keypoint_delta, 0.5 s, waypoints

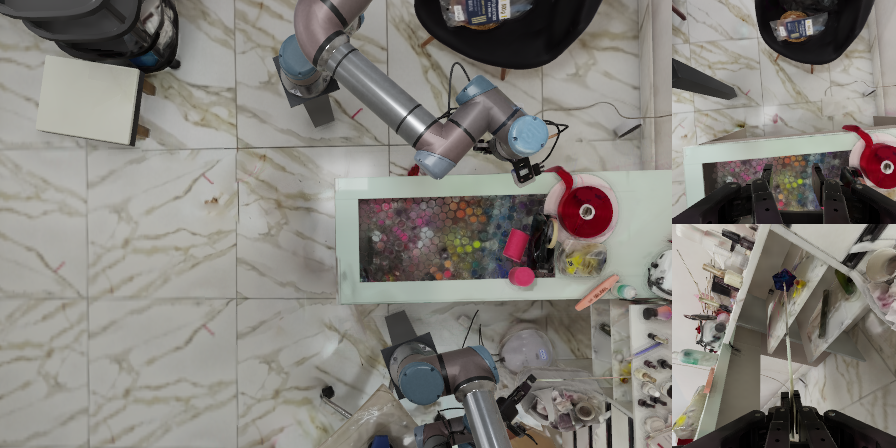R 542 2052 -513, 70 39 60, -10 88 -46, 6. L 332 1579 160, 0 100 0, 100 0 -7, 43. Camera 1981, -4 100 -1, 100 4 0

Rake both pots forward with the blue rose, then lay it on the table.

R530495512500499499503488504 L500500500504500500495500501
